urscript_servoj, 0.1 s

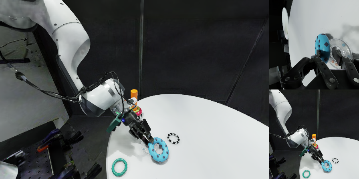R joints 31 44 -42 -128 -79 151 65, 498 -249 48, 12 -83 -55, -12 54 -83, 41. Camera 254 -417 473, 60 64 -48, 72 -69 -1
servoj([0.5456, 0.7596, -0.7347, -2.2371, -1.3702, 2.6287, 1.1431])
rq_move(137)

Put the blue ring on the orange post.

servoj([0.5341, 0.7769, -0.7496, -2.2213, -1.4133, 2.6636, 1.1906])
rq_move(138)
